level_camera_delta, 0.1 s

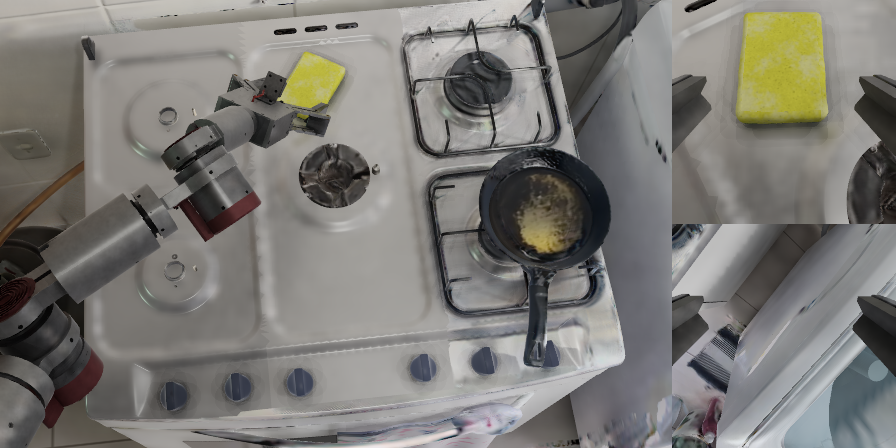R 486 1017 366, -3 96 29, 69 -19 70, 82. L -60 1091 627, 30 73 61, 90 0 -44, 82. Camera 1147, 0 93 36, 100 0 0

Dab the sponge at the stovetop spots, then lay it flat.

done
